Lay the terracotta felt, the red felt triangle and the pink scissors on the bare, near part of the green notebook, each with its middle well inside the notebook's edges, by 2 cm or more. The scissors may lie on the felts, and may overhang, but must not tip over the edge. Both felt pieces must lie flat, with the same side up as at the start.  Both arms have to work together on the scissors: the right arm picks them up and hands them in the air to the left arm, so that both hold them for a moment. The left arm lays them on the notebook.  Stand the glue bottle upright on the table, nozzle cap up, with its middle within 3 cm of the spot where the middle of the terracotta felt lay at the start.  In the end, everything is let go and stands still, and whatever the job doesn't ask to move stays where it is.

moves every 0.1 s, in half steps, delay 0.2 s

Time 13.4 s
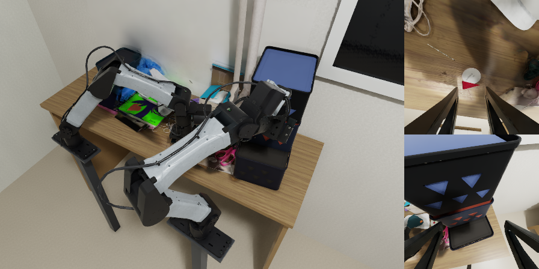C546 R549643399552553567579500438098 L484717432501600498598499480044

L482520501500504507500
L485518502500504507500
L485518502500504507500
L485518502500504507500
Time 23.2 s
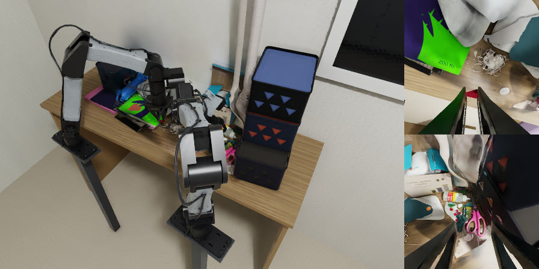C546 R516684431560565546570483431053 L456703463498600497599502490020

R533596501482492501493 L434510607503544493490
R519574493484494500500 L451536583503540493490
R507546489488494503500 L475544543502530496490
R502532485490496503500 L486538520502520499490
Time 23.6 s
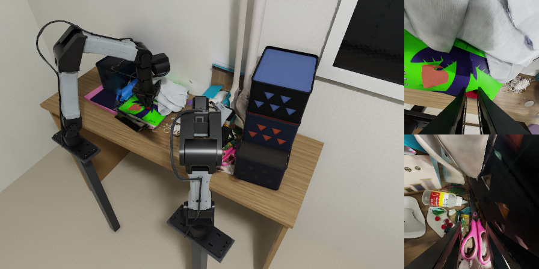C546 R524700435561566543570479432040 L442705483497600497597502474020

R500526484492496502500 L498522508502512499490
R500524484494498501500 L499512505
R500524484494498501500 L500504507
R500524484495498503500 L500502507
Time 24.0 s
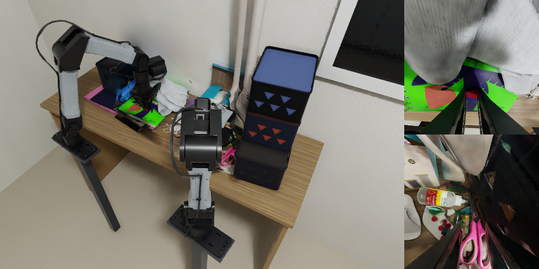C546 R525702436561567542571477433039 L440711486498600498593501464020

R500518488 L500502507
R500510493 L500502507
R499506498 L500502507
L500502504
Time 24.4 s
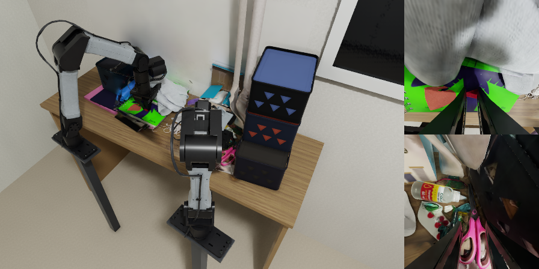C546 R525704434560569541572477434039 L440711486498600498593501463020

hold
hold
hold
R512516500499504498500 L499500503500498500517
R523532500499508498500 L499500503500498500517
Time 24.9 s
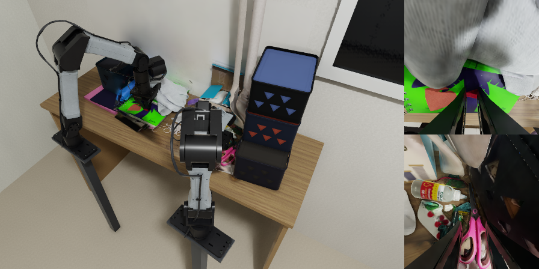C546 R525705434559569541572477435039 L440711487498600498593501463020

R533544497497508499500 L499484503501498502512
R535544496 L493470504
R522540498 L497436507
R508538498 L508404514507500496500
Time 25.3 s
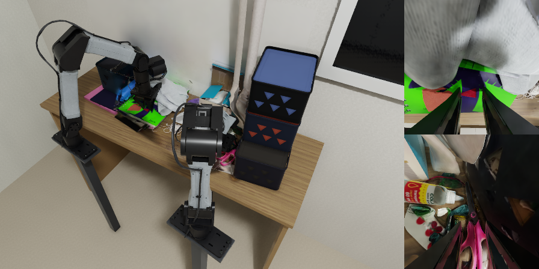C546 R529710434561568540569477432039 L440711486499600496593500463035

R498536497 L515406517509500492500
R498532497 L515420517511500491500
R498522497 L513440513511500491500
R497520490494498501500 L510454513511500491500
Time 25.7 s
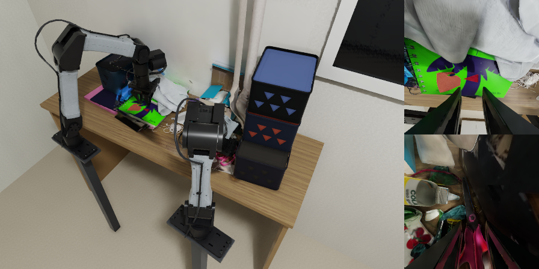C546 R531715435562568540569478431039 L439703486495600494593503463035

R497520488492498502500 L508462509509500492500
R497520488492498502500 L505464509509500492500
R497520488492498502500 L508464509509500492500
R497520488492498502500 L508464509509500492500
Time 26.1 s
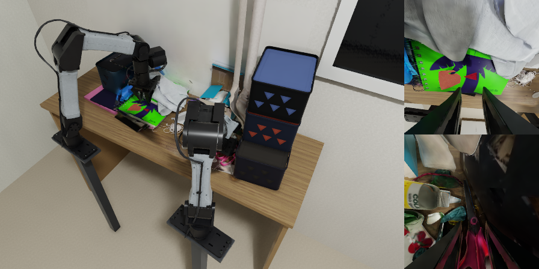C546 R531715436562567541569479431039 L439701486495600494593502463035

R496520486492498502500 L507468508508500493500
R497520488492498502500 L503482505505500497500
R496520489492498502500 L501494502
R497520488490498503500
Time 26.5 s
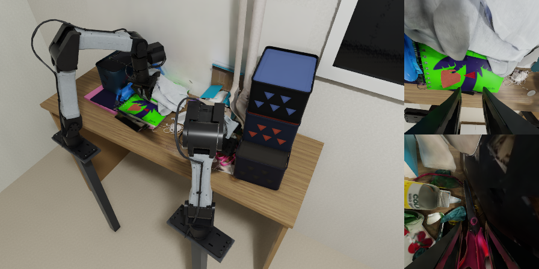C546 R531715436562567541569479431039 L440696487498600497593501463035

R497520488490498503500
R496520489492498502500
R497520488492498502500
R497520488492498502474
R496520489490498503474
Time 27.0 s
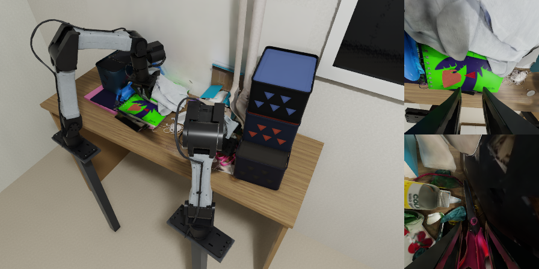C546 R531715436562567541569479431039 L440696488498600498593501463035

R496516489492500502486
R497516490492500502486
R497514490494500501486
R498484497498500501490
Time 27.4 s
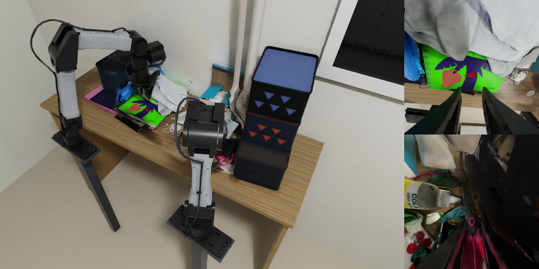C546 R532716436562567541569478431027 L440696488498600498593501463035

R499452503502500499490
R499454503
R500456516509500499490
R503458524513500499490
R503458524513500499490
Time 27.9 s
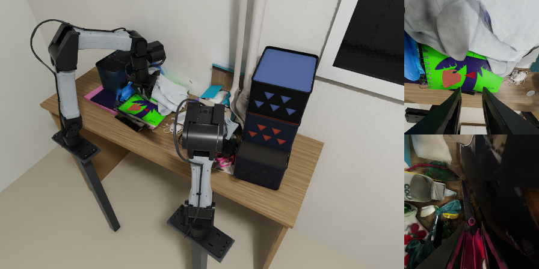C546 R531715433562569537569475432027 L440696488498600498593501463035

R503458524513500499490
R503458524513500499490
R504460526514502496490
R503466521512502497490
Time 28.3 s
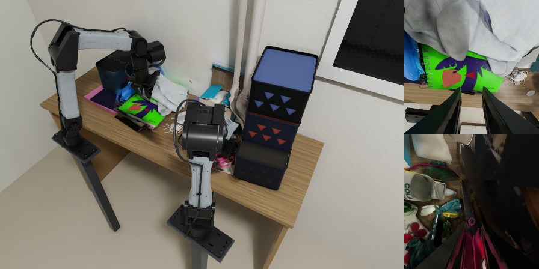C546 R531715433561570538570475433027 L440696488498600498593501463035

R503480512508502498490
R502490503
R501496502
R501496502
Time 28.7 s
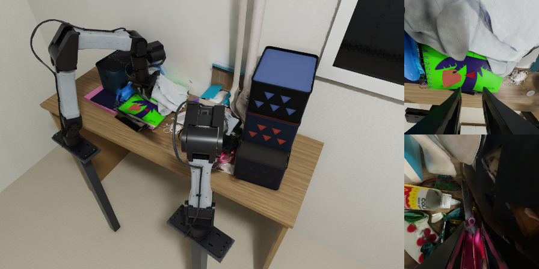C546 R531711435561568541570478432027 L440696488498600498593501463035

R501496502
R503496501
R503496501
hold
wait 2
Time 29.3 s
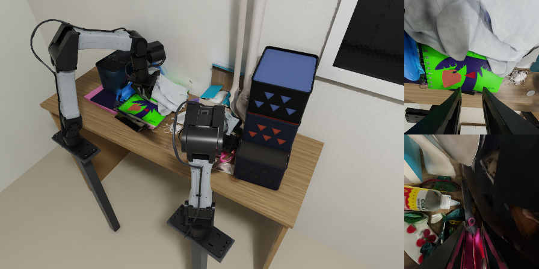C546 R532711435562567541569478431027 L440696488498600498593501463035

hold
R494488501
R487476501
R455452503502498499490 L517494485499498498500
R423436508505496497490 L533488473497496499500
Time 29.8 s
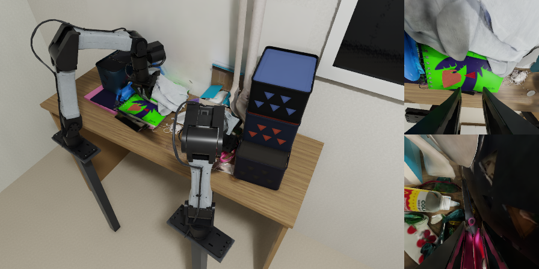C546 R532710435562567541569478431027 L440696488498600498593501463035

R389438522515490494490 L569476445493494497500
R375450528522488489490 L597468421491490496500
R364474530524486486490 L617462407490486494500
R364488530525486483490 L621460402487482494500
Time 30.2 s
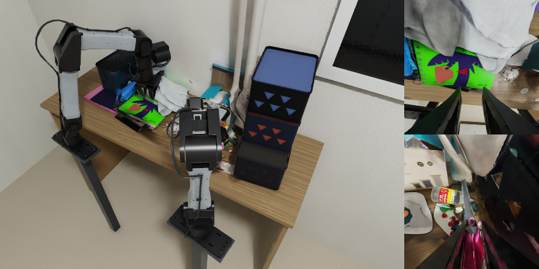C546 R517700438561564548573479435027 L447693483497600497593502464035

R369500534524486481490 L616464405487480494506
R372510532521488481490 L611466408486480497506
R392512525518490480490 L584476426489482497500
R408510522517492481490 L563484446491486496500
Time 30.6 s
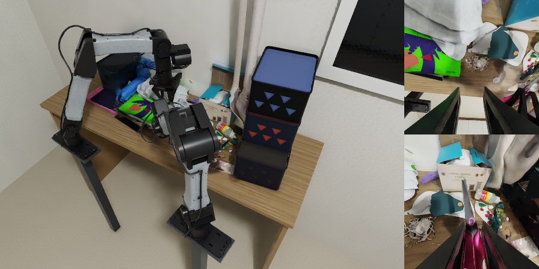C546 R491695445556551565581484443027 L467686468499600493594499467039

R443510513510496482490 L531508470492490498500
R465514507505498485490 L515528482495492499500
R487516501499500487490 L504562484496496500500
R495520499496500489490 L495588480494498506500
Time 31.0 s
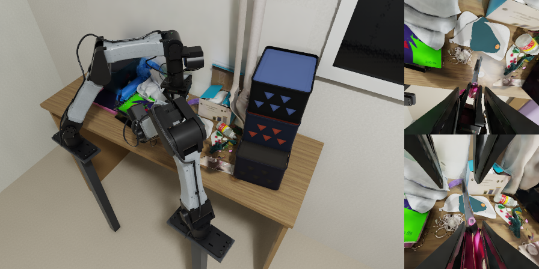C546 R476694450554540574583486447027 L477684460501600491596496473041

R498520497494500490490 L487570478494500506500
R498522497492498491490 L486542480
R496524498492498491490 L488516484
R496524498492498491490 L490500487
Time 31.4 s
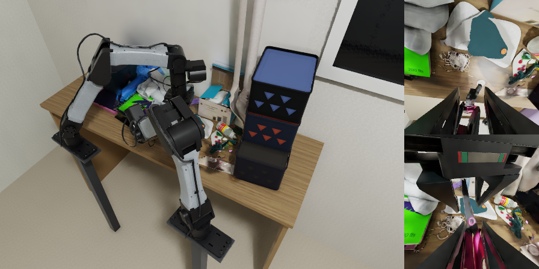C546 R475694450555537575583485446027 L478696460500600490597498475041

R498520497493498492490 L493492488
R499510498 L495490487
L495490487
L495490487
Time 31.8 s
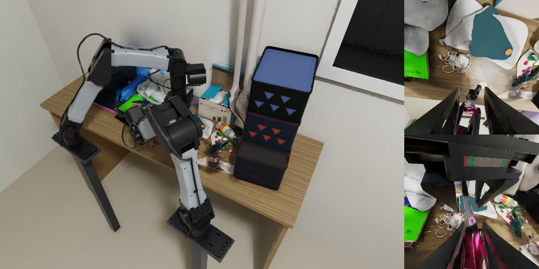C546 R474696450556537574583482447027 L478700459498599490597499475041

L494490490
L497488495
L498490497
L499496498
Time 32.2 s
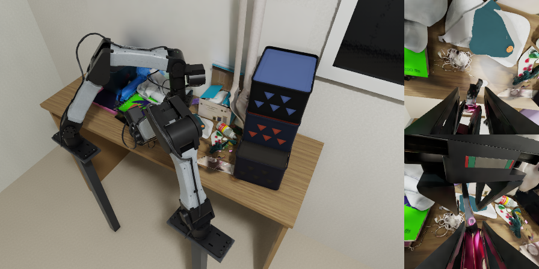C546 R474696450556537574583481447027 L477699458499599489597498474041

hold
hold
hold
hold
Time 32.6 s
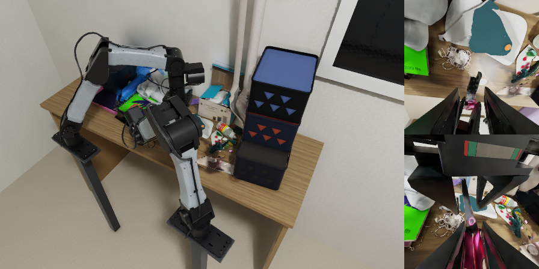C546 R474696450556537574583481447027 L477698458500599488597497474041

L500502500500500500460
L500502500500500500460
L500500500500500500485
L503500501499500498487
L503500501499500498487
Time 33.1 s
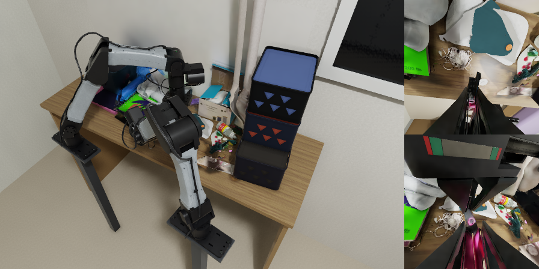C546 R475696450556537574583480447027 L477698458499599488597498474014

L503500501499500498487
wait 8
R500500500501500502519
R500500500501500502519
R499500498498500501512
R501502497 L493500500
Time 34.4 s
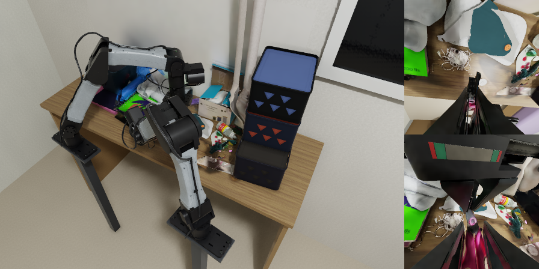C546 R474696450556537574582480447032 L477699458500599488596497474014

L492500502
L495500503
R491490489 L484502512503510505490
R482478478 L472502519502522508490
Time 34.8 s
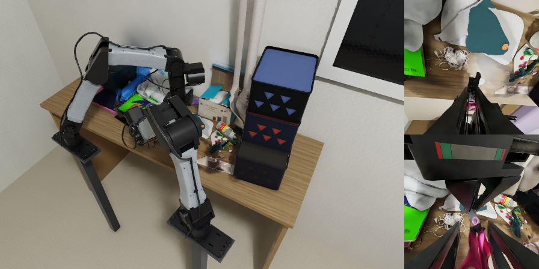C546 R474697450556537574582480447044 L478698457502599487596495474014

R511464463488484500500 L443506541500554512490
R550452451477468497500 L415510565499582517490
R608470447454450485500 L404514581500604519490
R666494447437442465500 L388526609513622525490
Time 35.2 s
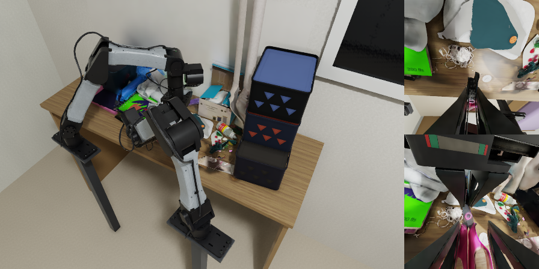C546 R471695446549542576587481454045 L474698456497598482593495462014

R661528474425428461500 L413528601512630523490
R611540499419406469500 L440522564503636521490
R577550531418396476500 L450524546498638524490
R557542564424392482500 L452530545496636528490
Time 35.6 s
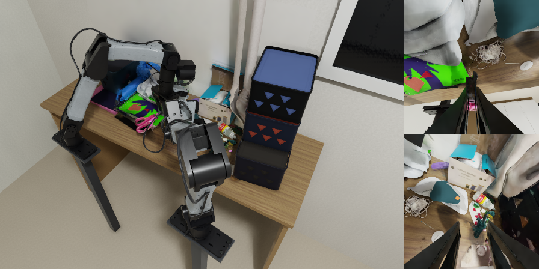C546 R501692438541560569590464477045 L459699469479597489561504421014

R542532589437396489500 L448534542496636533490
R537532590445402491500 L447532541497636534490
R524520572464422494500 L458542539499620529490
R515510556478440494500 L468542536500602523490
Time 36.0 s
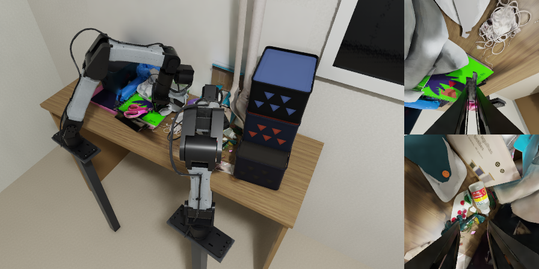C546 R515699444525583550587459526045 L452701474468595501510505401014

R503502533489460497500 L480536528500568516490
R501500521497474499500 L488530519503542512490
R501500509499484503500 L497518514504524507490
R502500508499490503500 L496510509504516507490
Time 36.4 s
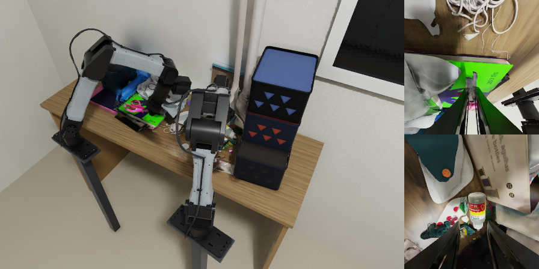C546 R518702453513591539573464559045 L446710478462591517459500409014

R502500508500494504500 L499508505503512505490
R502500508502494503500 L499506505502510503490
R503502505 L499506505502508503490
R500502504 L500506504504508502490
